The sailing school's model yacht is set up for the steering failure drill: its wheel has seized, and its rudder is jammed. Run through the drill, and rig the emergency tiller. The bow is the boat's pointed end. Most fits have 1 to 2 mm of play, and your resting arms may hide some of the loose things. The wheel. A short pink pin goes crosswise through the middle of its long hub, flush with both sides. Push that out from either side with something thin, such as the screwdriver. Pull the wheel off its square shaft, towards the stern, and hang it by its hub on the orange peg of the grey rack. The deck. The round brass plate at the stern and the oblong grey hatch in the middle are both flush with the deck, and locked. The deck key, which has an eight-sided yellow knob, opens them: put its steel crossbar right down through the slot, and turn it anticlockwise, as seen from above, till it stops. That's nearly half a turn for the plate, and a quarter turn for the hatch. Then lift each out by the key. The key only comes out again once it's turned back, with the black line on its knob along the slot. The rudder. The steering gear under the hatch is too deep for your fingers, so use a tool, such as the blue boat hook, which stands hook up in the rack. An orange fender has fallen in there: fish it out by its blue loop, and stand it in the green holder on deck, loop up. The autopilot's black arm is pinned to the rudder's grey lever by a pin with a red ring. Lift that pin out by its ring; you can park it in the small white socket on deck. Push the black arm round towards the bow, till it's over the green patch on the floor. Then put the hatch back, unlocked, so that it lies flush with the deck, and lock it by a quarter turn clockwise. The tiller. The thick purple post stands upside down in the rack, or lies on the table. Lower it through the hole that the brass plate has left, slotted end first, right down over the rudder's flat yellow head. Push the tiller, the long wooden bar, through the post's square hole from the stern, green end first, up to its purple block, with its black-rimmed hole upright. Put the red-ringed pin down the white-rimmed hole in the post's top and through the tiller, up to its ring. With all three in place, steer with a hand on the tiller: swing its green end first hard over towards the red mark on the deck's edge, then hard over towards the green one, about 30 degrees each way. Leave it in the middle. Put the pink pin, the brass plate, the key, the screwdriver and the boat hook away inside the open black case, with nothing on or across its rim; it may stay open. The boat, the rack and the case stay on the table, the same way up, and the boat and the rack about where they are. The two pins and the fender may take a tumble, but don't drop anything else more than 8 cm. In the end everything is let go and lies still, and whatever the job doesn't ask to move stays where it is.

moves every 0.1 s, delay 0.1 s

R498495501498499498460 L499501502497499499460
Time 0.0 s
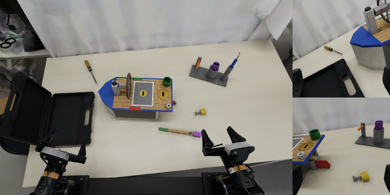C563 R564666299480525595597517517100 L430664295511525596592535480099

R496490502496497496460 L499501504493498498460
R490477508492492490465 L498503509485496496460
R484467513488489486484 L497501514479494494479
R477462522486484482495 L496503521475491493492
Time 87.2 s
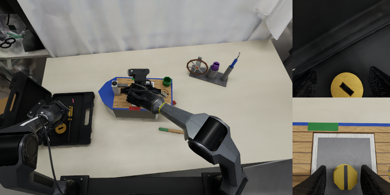C563 R494681351505584554600497496041 L389700316451587506538515591065

R502502500
R502502500
R501502500
R501501500499500501460
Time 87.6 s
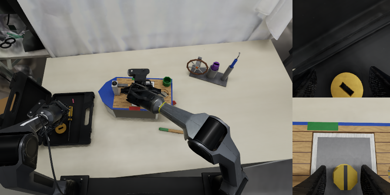C563 R494681351505585553600497496041 L389700316451587506538515591065

R501501500499500500460
R500500500500500500474
R501500500500500500475
R500500500500500500475
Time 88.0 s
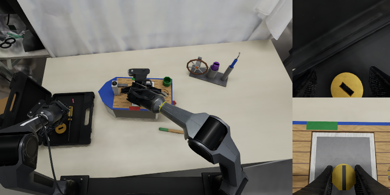C563 R494681351505585553600497496026 L389700316451587506538515591065

R500500500500500500475
R500500499501500500490
R499500499503500501490
R499500499506500501490
R499500499509500501490
R499500500510496501490
R499501501510492501490
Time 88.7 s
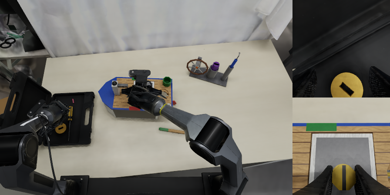C563 R494681350504582557600498495026 L389700316451587506538515591065

R498501502508481502490
R498501503505473501490
R497501503503465501490
R497501503502462500490
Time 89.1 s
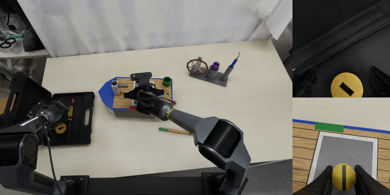C563 R494681350490578562599500515026 L389700316451587506538515591065

R496501503502461501490
R496501502502462501490
R497501502502467501490
R496501502502476501490
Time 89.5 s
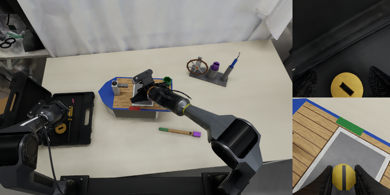C563 R494681350466578552584500554026 L389700316451587506538515591065

R496501502503476501490
R495501500503472501490
R495501500502465501490
R495501500502462501490
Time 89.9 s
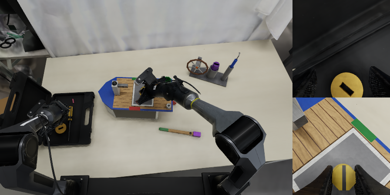C563 R494681349452578540564501577026 L389700316451587506538515591065

R494501499502461501490
R494501498502461501490
R494501497501461500490
R496501497501468500490
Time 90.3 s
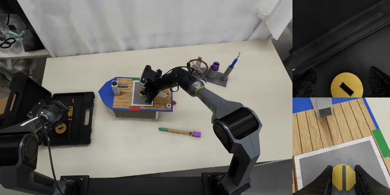C563 R494681349439577516526501597026 L389700316451587506538515591065

R496501496501475500490
R497501497500486500490
R497502497500493500490
R497502498
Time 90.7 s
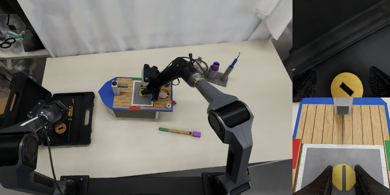C563 R494681349436577500502501600026 L389700316451587506538515591065

R497501499
R497502499
R497502499
R498501500
R498501500
R498501500
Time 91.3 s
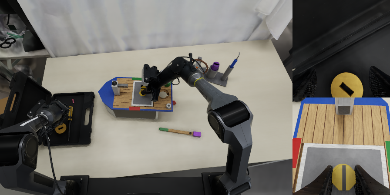C563 R494681348436577500500500600026 L389700316451587506538515591065

R498501500
hold
hold
R499501499
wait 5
R500499499
R500498499
R500494499
R501490499
R501484499
R501479500
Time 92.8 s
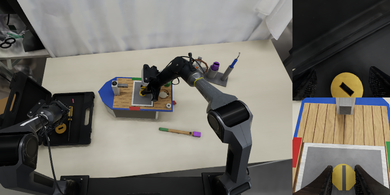C563 R494681348437578499499500600026 L389700316451587506538515591065

R501476500
R501474500
R502477500
R503479500
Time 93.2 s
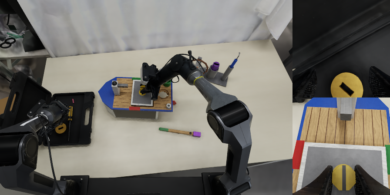C563 R493678348437578498498501600026 L389700316451587506538515591065

R503481500
R503482501
R503483501
R503483501
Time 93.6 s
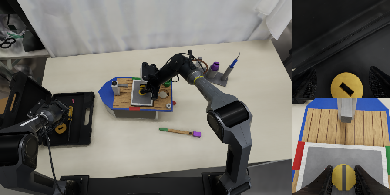C563 R493677348437578498498501600026 L389700316451587506538515591065

R503486501
R503492502
R503497501
hold
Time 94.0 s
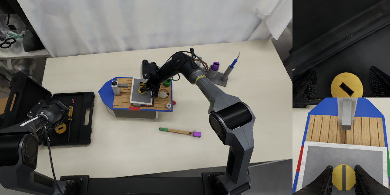C563 R493673348436577499499500600026 L389700316451587506538515591065

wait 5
R501499500
R500497500
R499491498
R498485496
R497480483
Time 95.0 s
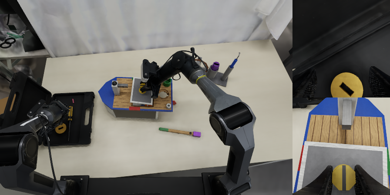C563 R493672347437577499499501600026 L389700316451587506538515591065

R495477471500500499490
R494478455500500498490
R492480445499500497490
R491481441500501496490
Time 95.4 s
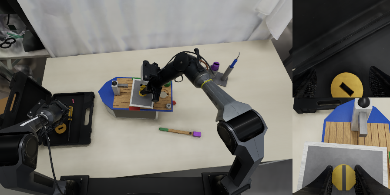C563 R494663337438578499500501600026 L389700316451587506538515591065

R492481443500502496490
R492484445501502497490
R492487447500502497490
R490498454500502497490
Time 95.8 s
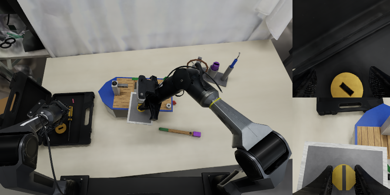C563 R492655315441581499500501600026 L389700316451587506538515591065

R489508461500502498490
R487524471
R485535479501502499490
R483547488
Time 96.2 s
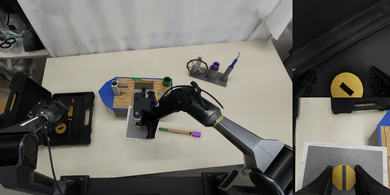C563 R490659303443582499501502600026 L389700316451587506538515591065

R482555494
R480562497
R479565497501500499490
R480563496
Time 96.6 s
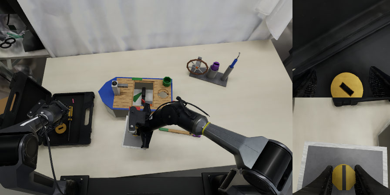C563 R486676300444583501503501600026 L389700316451587506538515591065

R481561496
R486552497
R490544499
R495535500
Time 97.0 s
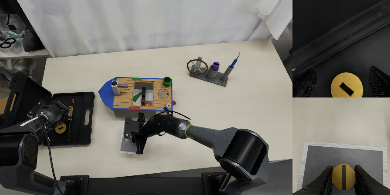C563 R481694298445583501502501600026 L389700316451587506538515591065

R497530499
R499524498
R500521498
R500516498
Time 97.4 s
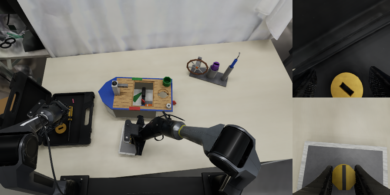C563 R479701298444583501503500600026 L389700316451587506538515591065

R501512498
R501510497
R502509497
R502509497
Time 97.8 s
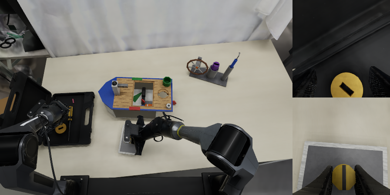C563 R479703299443582503503499600026 L389700316451587506538515591065

R502509497
R501507497
R501504498
R500502499
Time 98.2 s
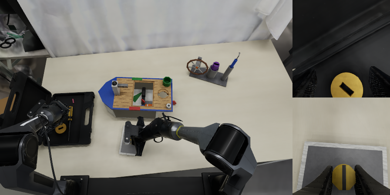C563 R480704298444583502503499600026 L389700316451587506538515591065

hold
hold
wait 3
L504495501501500498471
L508490503503500497471
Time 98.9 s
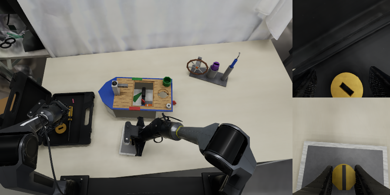C563 R480705298445583502503499600026 L389700316451587506538515591058

R500501500 L517477505507499494484
R500502500 L524467507509499492500
R500502500 L533461508511499489500
L540459508511499487500
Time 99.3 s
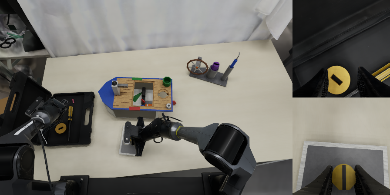C563 R479705298445583502503499600026 L394692319457589514538504593036

L548460508510499484500
L554461508510499481500
L562462508510500478500
L568463508510501477500
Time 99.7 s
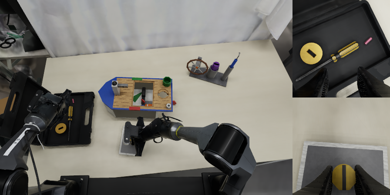C563 R479705298444583502503499600026 L410678324473592528535483592036

R501501500499500500518 L572463509509501476500
R501501500499501500518 L573463509509501475500
R503497500499501500514 L574463510510500474500
R504489501 L574463510510500474500
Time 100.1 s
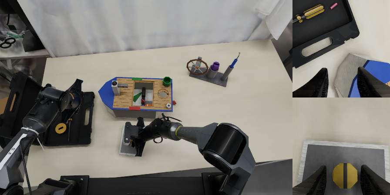C563 R480706298445583502503500600041 L432666328497592540529463588036

R509476501 L574462511510500474500
R514463501501501501500 L574460512511500473500
R524450506502505501500 L574459513512500473500
R532444510502509501500 L575460513512500473500
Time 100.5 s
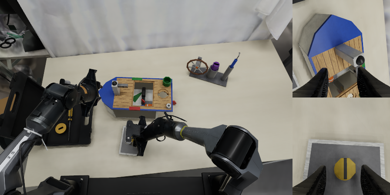C563 R482699298445583502504500600042 L456653333521583551517445582036

R540440515502514501496 L571462513511500474500
R546440519502517501500 L568465513510500475500
R553447523502521501500 L551475510507500481500
R556454526502523501500 L536483508505500487500
